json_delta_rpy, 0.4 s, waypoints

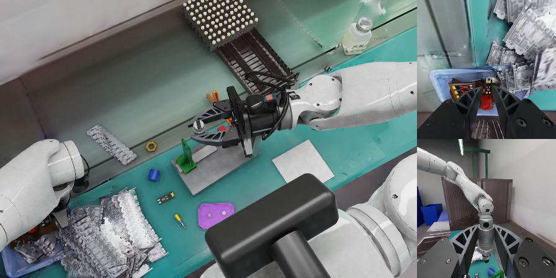R 319 -45 302, 26 96 -1, 96 -27 -1, 24. L 388 323 55, -1 34 -94, -100 0 1, 27. Camera 37 84 1071, 31 -17 -93, -48 -88 0

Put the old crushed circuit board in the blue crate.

{"right": {"position": {"x": 0.2, "y": -0.2, "z": 0.0}, "grip": 0.00}, "left": {"position": {"x": -15.2, "y": -6.2, "z": 43.9}, "rotation": {"roll": 1.9, "pitch": 5.7, "yaw": -10.7}, "grip": 0.36}}
